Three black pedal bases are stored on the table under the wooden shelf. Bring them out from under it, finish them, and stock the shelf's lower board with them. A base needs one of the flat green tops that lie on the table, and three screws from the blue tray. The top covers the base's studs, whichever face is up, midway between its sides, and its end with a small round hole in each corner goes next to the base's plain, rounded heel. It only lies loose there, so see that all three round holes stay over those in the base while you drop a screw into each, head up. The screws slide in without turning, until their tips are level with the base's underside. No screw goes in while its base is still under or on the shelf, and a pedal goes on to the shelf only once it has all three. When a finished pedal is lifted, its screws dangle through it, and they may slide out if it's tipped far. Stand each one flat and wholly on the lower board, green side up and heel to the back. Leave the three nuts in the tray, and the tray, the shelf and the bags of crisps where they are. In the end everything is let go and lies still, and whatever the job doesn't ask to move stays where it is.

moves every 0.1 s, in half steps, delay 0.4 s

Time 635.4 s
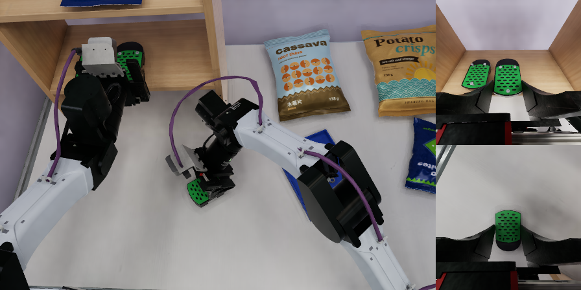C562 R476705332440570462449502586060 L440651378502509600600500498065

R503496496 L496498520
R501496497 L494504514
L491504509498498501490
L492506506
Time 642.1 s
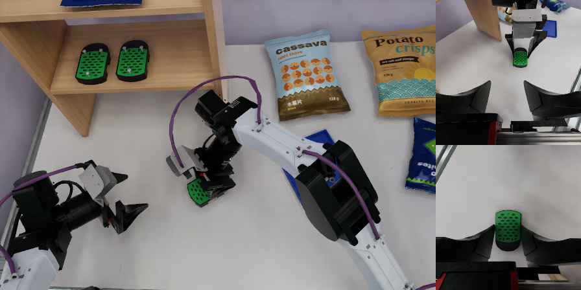C562 R477706332441570460447503584060 L443686322576531558560503420079

L530524456491524495505
L524524464491518495505
L522524467489514492500
L520522468489512492500
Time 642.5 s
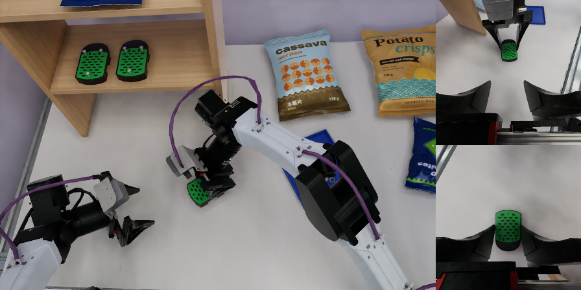C562 R477706332441570460447503584060 L447693317582535545547503412079

L520522468489510492500
L521522470491510491500
L519522471491508491500
L518516473491508491500
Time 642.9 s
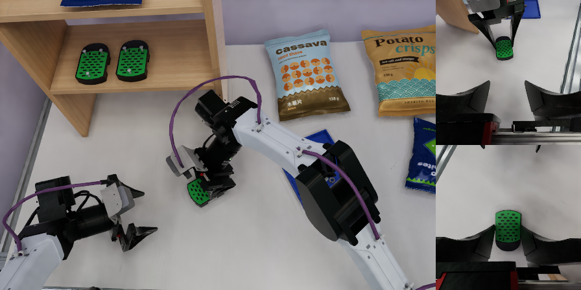C562 R477706332441570460447503584060 L449696315584537540541504409083

L519508475491508491500
L517502476491506491500
L519502475491506491500
L516502474491506491500
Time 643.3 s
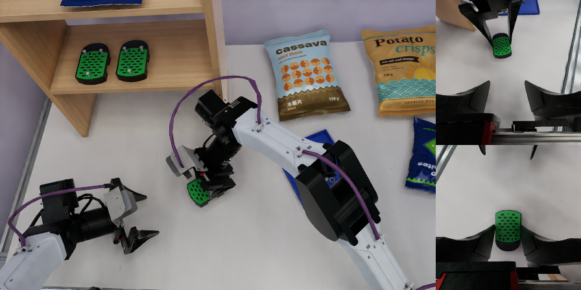C562 R477706332441570460447503584060 L449700314584538538540504408083

L518502473488506490500
L515502477489504492500
L513502480490504494500
L508502485493502495500
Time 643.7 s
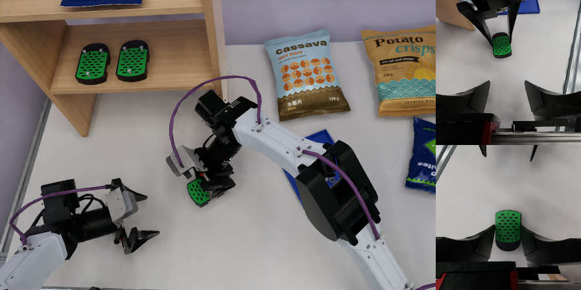C562 R477706332441570461447503584060 L449700314585538538539504408083

L503500492494500496500
hold
hold
hold
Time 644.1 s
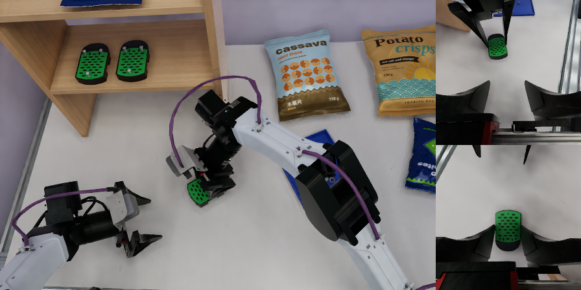C562 R477706332441570461447503584060 L451701312587536535537501407083

hold
L497500504
hold
hold
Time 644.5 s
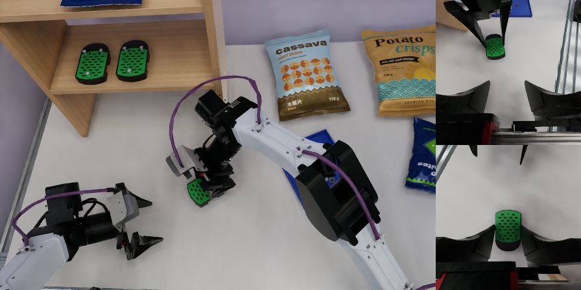C562 R477706332441570461447503584060 L452701311587536534537499407083

R500498500500500500514
R500498500500500500513
R500500500500500500513
hold
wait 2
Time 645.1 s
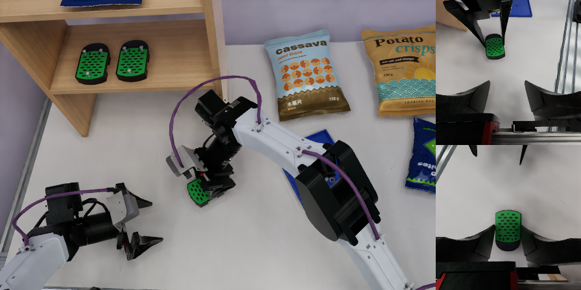C562 R477706332441570461447503584065 L452701311587536534537498407083

hold
R500486500503500501500
R500474500504500503500
R501454502507502505500
R503432501511504508500
R512428505515520504500
R520428513518534500500
R526446521517548494496
R527464532517556489500
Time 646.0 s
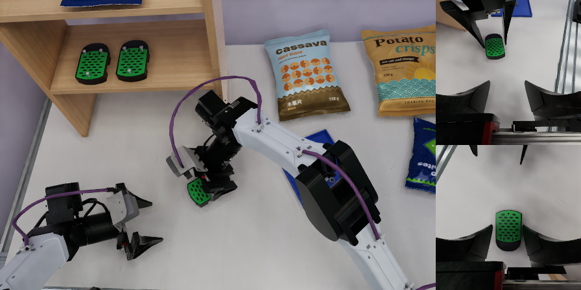C562 R477706331441570460447503584072 L452701311587536534537498407083

R529482537515560486494
R532490538513564485500
R531488540513566485500
R532482542513566485500
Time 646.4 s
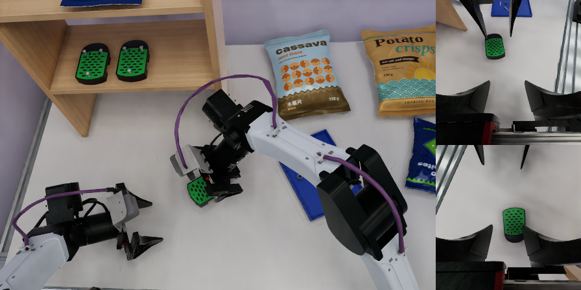C562 R481698329438572470457500590070 L452701311587536534537498407083

R532478542513566485500
R534478541513568485500
R536480536510568484493
R536482533508568485493
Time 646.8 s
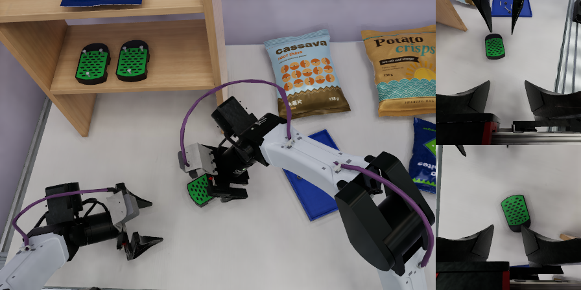C562 R488700330439578487482503598066 L452701311587536534537498407083

R536482532508566485493
R536482529506566486500
R537482526505566484500
R536482524504566485500
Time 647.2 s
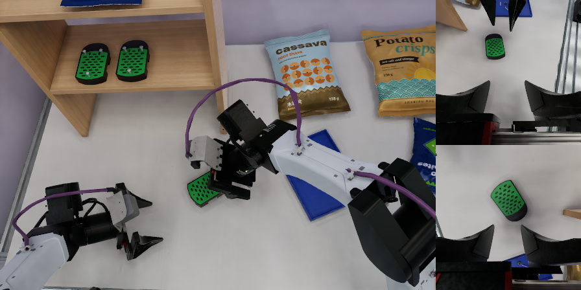C562 R494700332446584503510503599062 L452701311587536534537498407083

R539482521502566486495
R542482517502566486495
R546480516500566487495
R546480517500568487500
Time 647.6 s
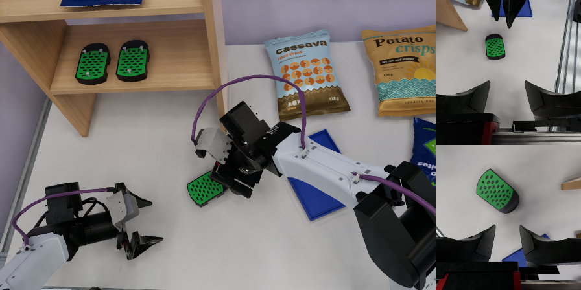C562 R500701334456588515537502593057 L452701311587536534537498407083

R549478518498568487500
R549478523498568487500
R548476525498568487495
R548474530499568489495
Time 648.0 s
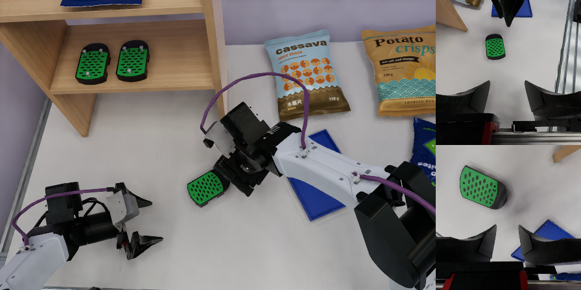C562 R505702334467592522561503580052 L452701311587536534537498407083

R548480530497568490494
R550488525495568489500
R550494525494568487500
R549498523492568488500
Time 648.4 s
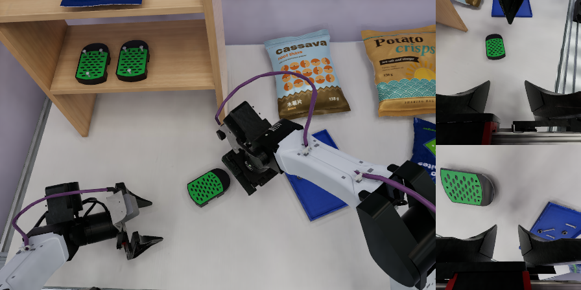C562 R511702333479595523580504560049 L452701311587536534537498407083

R550504520490566489495
R551506517490566489495
R552504519490566489494
R550502520490566489500
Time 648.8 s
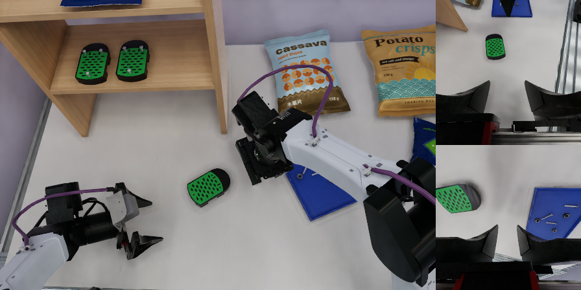C562 R516700334487597522594505535045 L452701311587536534537498407083

R549502518489566492500
R551504517489564492500
R550504516490564494500
R546504516489564496500
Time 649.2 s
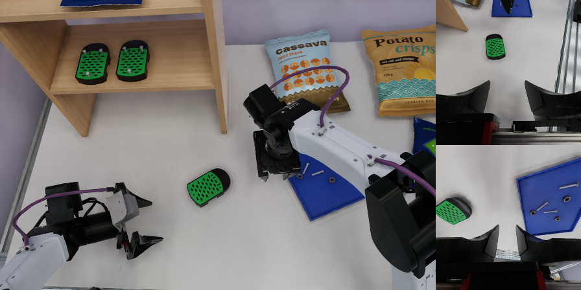C562 R522700334494598517600505506039 L452701311587536534537498407083

R545502514490562498494
R542504513488562499494
R543504510488562499493
R542506508487562502500
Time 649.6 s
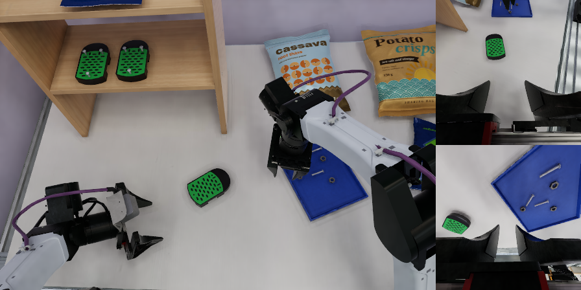C562 R528701335498599511597504477038 L452701311587536534537498407083

R543508506487562502500
R544510503487562502500
R544514499486562503495
R544514499488560503495
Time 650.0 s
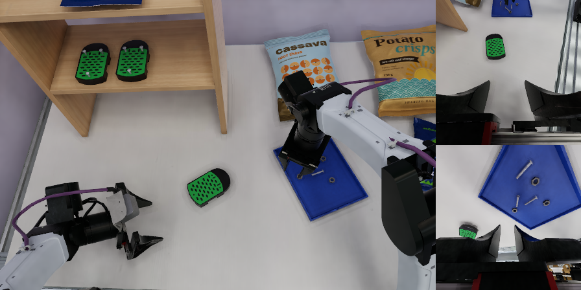C562 R533700337497600506586506450031 L452701311587536534537498407083

R540512500491556504495
R537508502495550503500
R529500508499544503500
R520498513503534501500
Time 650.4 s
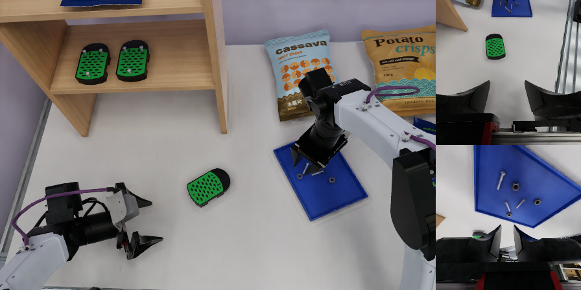C562 R538702338493600501568505427027 L452701311587536534537498407083

R515498513506526499500
R513502514505520497500
R514504511505516497500
R514500511506514495500
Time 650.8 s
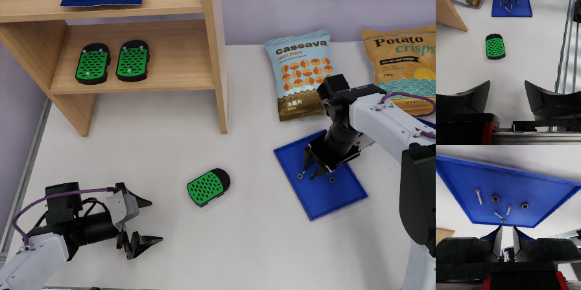C562 R543705336489599495550501413024 L452701311587536534537498407083

R515498508506510495500
R513494509505508493500
R513490509505506493500
R512490507505506493500
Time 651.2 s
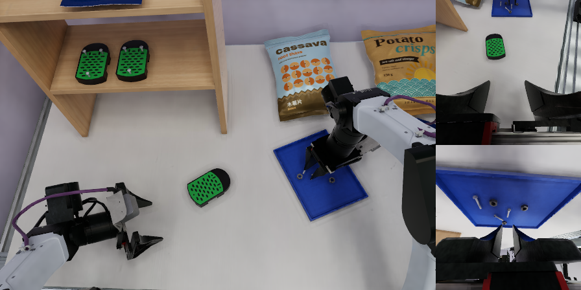C562 R543707337487599496543502410024 L452701311587536534537498407083

R512490507505504493500
R512490507505504493500
R512494505504502494500
R510498502502502495500
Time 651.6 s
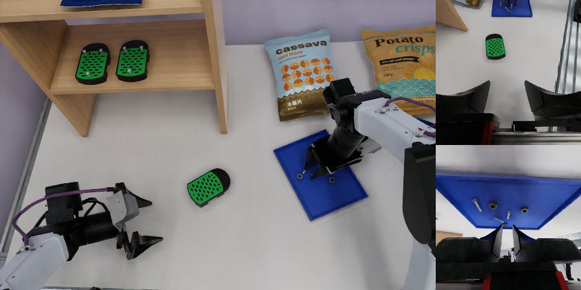C562 R543707337486599497541502409024 L452701311587536534537498407083

R507502501
R504502500
hold
hold
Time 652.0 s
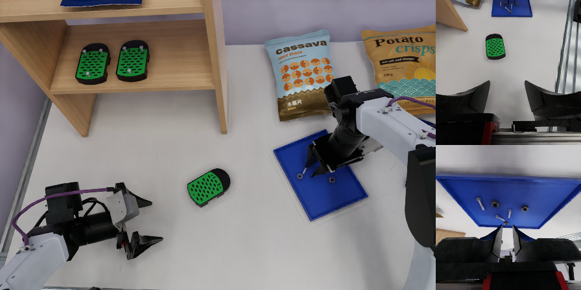C562 R544706338487599499539504408024 L452701311587536534537499407083

hold
hold
R513506503498502501500
R523510506498506501500
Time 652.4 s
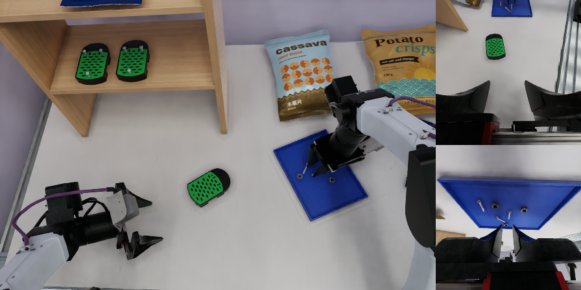C562 R545706338489599499539504408024 L452701311587536534537499407083

R528512506497508499500
R525514506496506500495
R519518502496504500495
R517520503494502501500
R514522502494502501500
R510524502494500501500
R507530501493500499500
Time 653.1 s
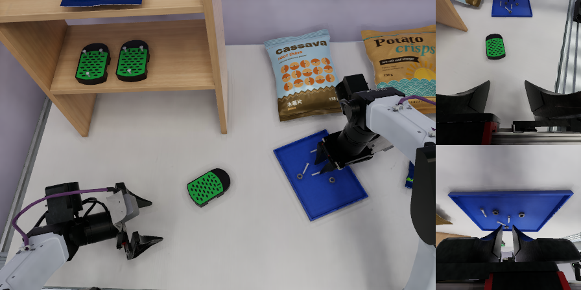C562 R550706340489599500534504406021 L452701311587536534537499407083

R504536500491498500500
R500534500491498500500
R500528500493498499500
R499520503496496500500
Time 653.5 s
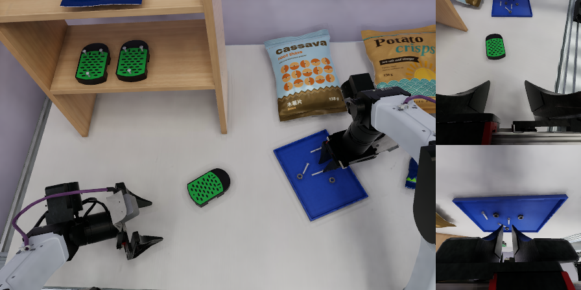C562 R552706340489599500531503405019 L452701311587536534537499407083

R497516504
R498516505
R497516504
R498514505
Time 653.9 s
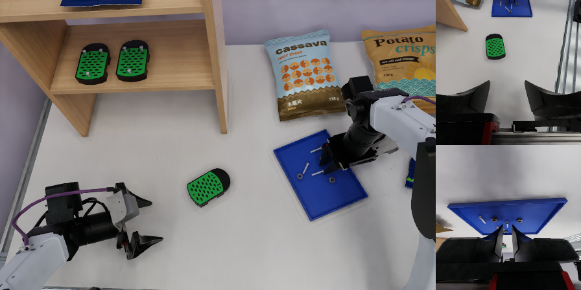C562 R552708340489599497531501405019 L452701311587536534537499407083

R498508505
R498500505
R499498503
hold
hold
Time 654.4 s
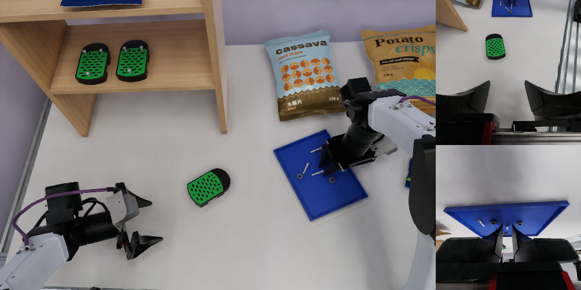C562 R552711340490599496532499405019 L452701311587536534537499407083

hold
R499504498498502501500
R499510498496502500500
R499510498
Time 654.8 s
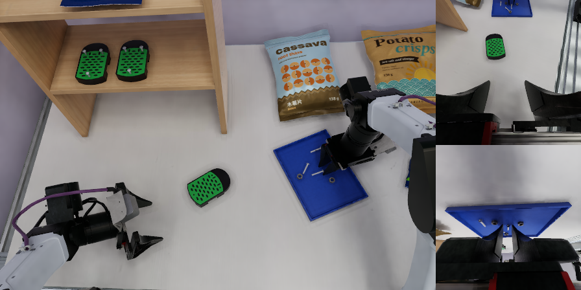C562 R552711340490599496533500406019 L452701311587536534537499407083

R499510498
R499504498498502501481
R499504498498502501481
R498504496498502501489
R498504496498502501494
R498504496498502501494
R501504497498500501494
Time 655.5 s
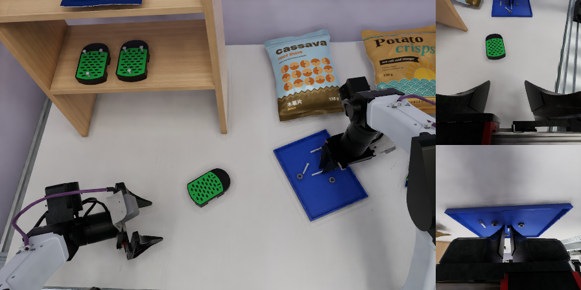C562 R552711341490599496533499406009 L452701311587536534537499407083

R499490498503500501494
R499474498507500501494
R499448498514500502494
R497424499523500502494
R484414499528486493494
R470416502528474484494
R459442498523462475494
R450462493520454468494
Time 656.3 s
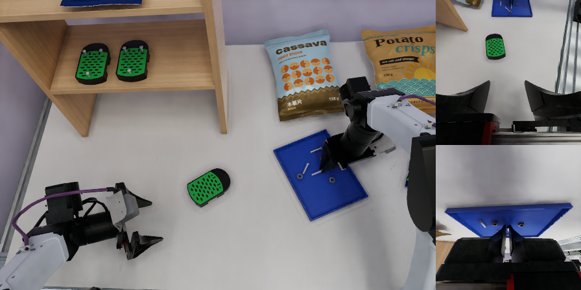C562 R552710340489599497533500406006 L452701311587536534537499407083

R453466494521452465494
R460462500524454464494
R464458504527454464494
R463456507531454467494
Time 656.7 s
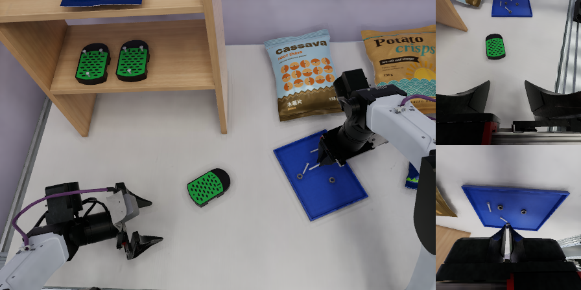C562 R548702341494600507542509410006 L452701311587536534537499407083

R462454510533454468494
R460448513537454471494
R457444517540454473494
R457444517543454474494
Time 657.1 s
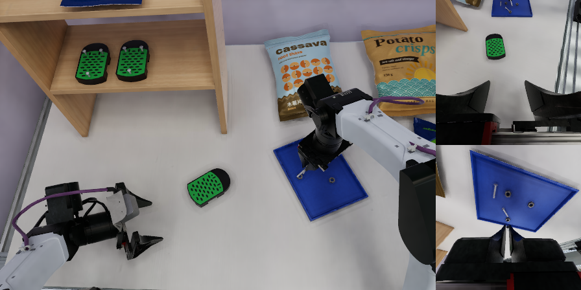C562 R540702338507599513563506423006 L452701311587536534537499407083

R456446515544454476494
R459450511544454476494
R459450511545454478494
R458448514547454482494
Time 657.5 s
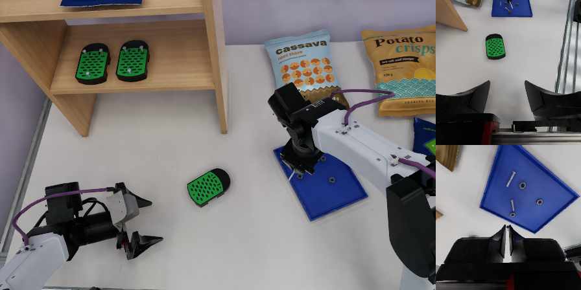C562 R533699338514595526580505440007 L452701311587536534537499407083

R454444516548454485494
R451440518549454487494
R447438519551456491494
R444438518553456494494
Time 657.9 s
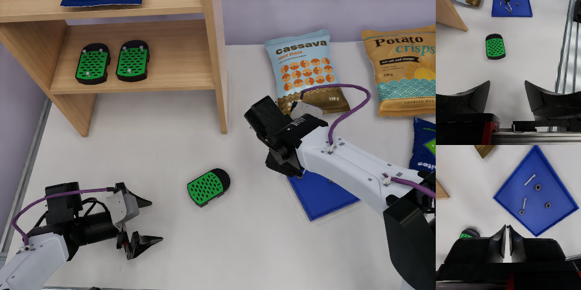C562 R526697338514589543592504461007 L452701311587536534537499407083

R443438519555456498494
R441434520555456500494
R436428520555456504494
R432424520555456508494
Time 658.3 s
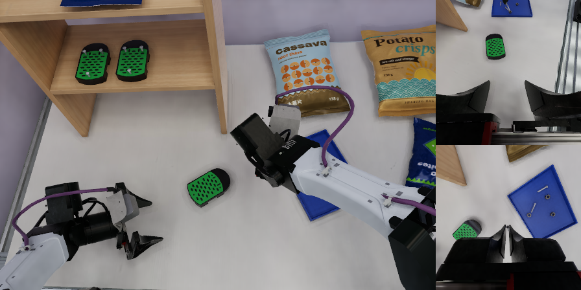C562 R520694338507580559599503484007 L452701311587536534537499407083

R431422518555454513494
R428418517554454516494
R424418513554452520494
R418414509554450523494
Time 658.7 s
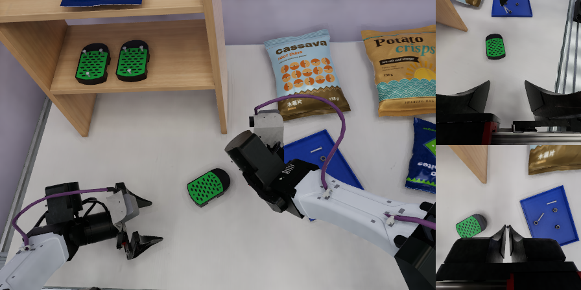C562 R513693338494569572600502507007 L452701311587536534537499407083

R415418504553448527494
R414420502551448531494
R412424498550448533494
R414430498548448534494
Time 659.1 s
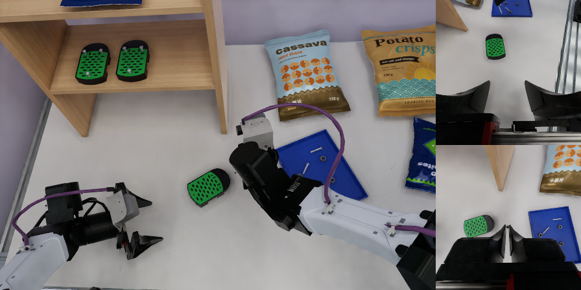C562 R506690340477555580596501527007 L452701311587536534537499407083

R416442497546448535494
R421452494544448534494
R431468496536456532494
R442480500531462527494
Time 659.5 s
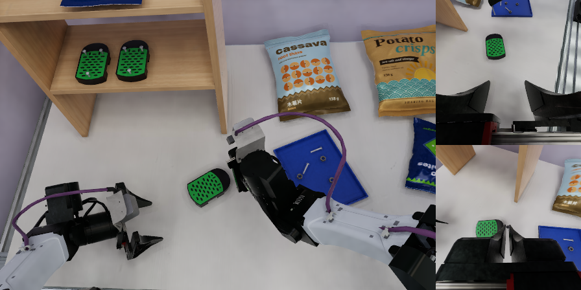C562 R497686341454538580587504548007 L452701311587536534537499407083

R460492500523474520494
R473496500518484514494
R482490500514490511494
R487484502513494509494
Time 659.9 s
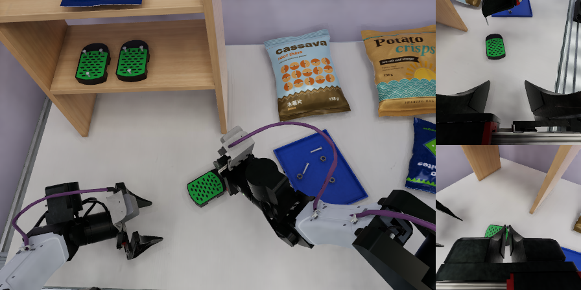C562 R487689340434524571574506566007 L452701311587536534537499407083

R490478503512494510494
R492480502511496508494
R492480502510496506494
R493482504509498505494
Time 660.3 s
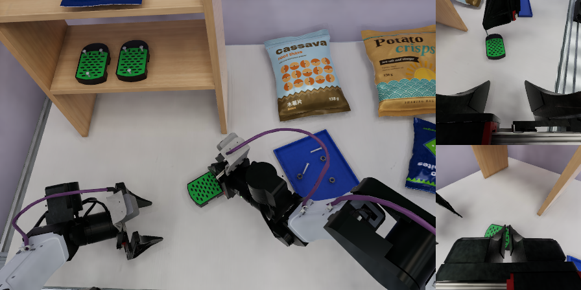C562 R484695340429521567569507572007 L452701311587536534537499407083

R493486504507498505494
R493488504506498504494
R491488504506498504494
R491482504507498505494
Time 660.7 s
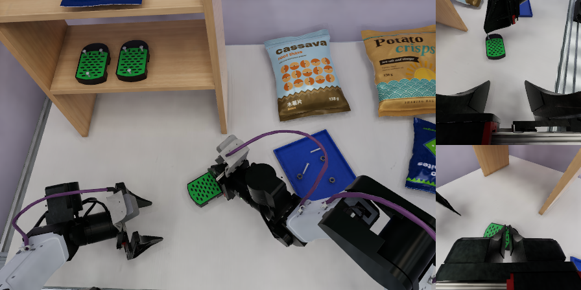C562 R484697340428522566569507572007 L452701311587536534537499407083

R491476504509498505494
R492476506509498505494
R492476506509498505494
R492476506509498505494
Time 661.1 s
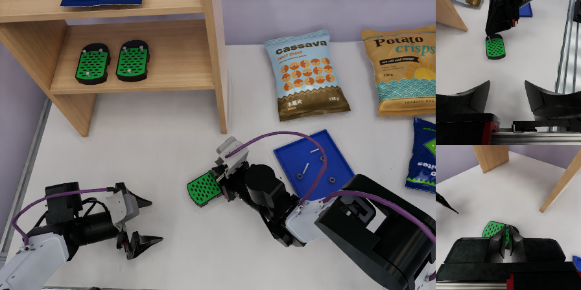C562 R484699340429524566569507572007 L452701311587536534537499407083

R492476506509498505494
R491476504507498505494
R492478506507498505494
R493478504505498506494
R495482503505498506494
R496490502
R498494501
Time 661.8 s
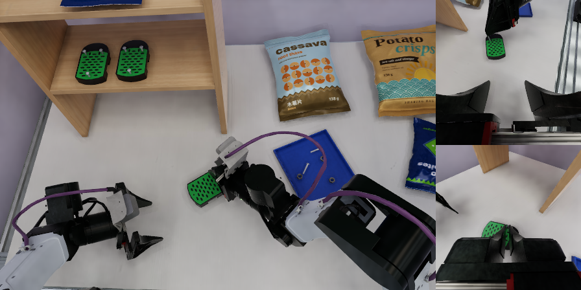C562 R484699340428523566569506572007 L452701311587536534537499407083

hold
hold
R502504499
R502504499
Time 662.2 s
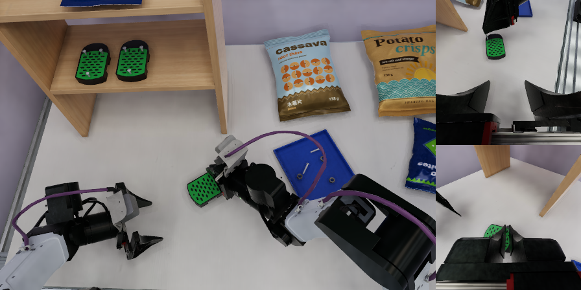C562 R483696341427519566568506573007 L452701311587536534537499407083

R502504499
R502504499
R502504499
R502504499
R502504499
R502504499
R504508500502500495494
R504512500505500491494
R504516500504500489494
R506518499502500490494
R504514500501500493494
R504512500
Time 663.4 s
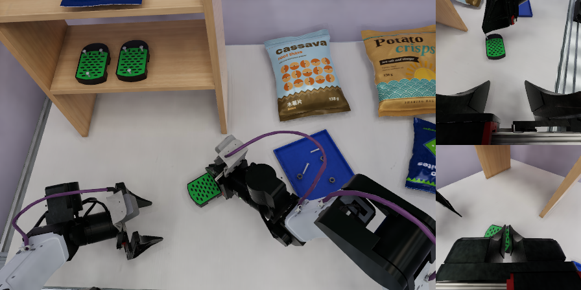C562 R482696341427519566567505574007 L452701311587536534537499407083

R504510498
R504508498
R504506498
R504504498
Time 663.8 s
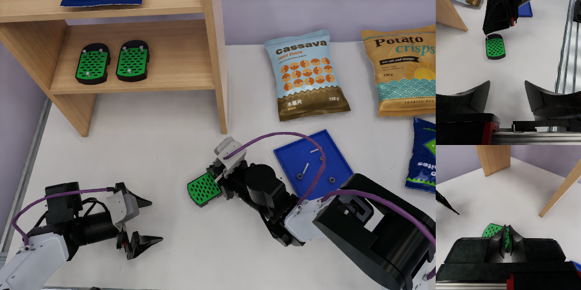C562 R483697341427520565567503574007 L452701311587536534537499407083

R502504499
R502504499
R502504499
R502504499
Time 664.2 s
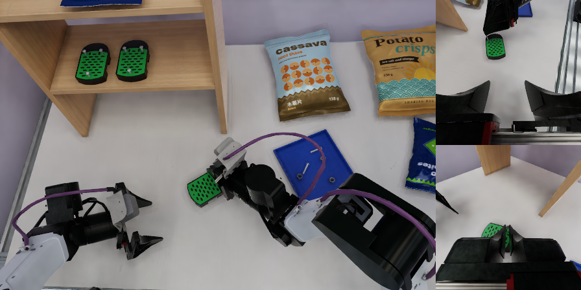C562 R483698341427520565567502574007 L452701311587536534537499407083

R502504499
hold
hold
hold
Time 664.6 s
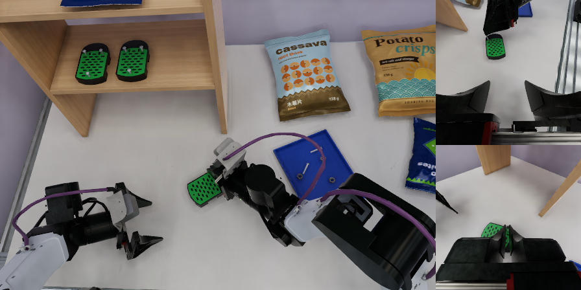C562 R483698341427521565567501574007 L452701311587536534537499407083

hold
R502504499
R502508499499500498494
R502512499
R502516499
R502518499498500496494
R502518499
R502520499496500497494
R504522498
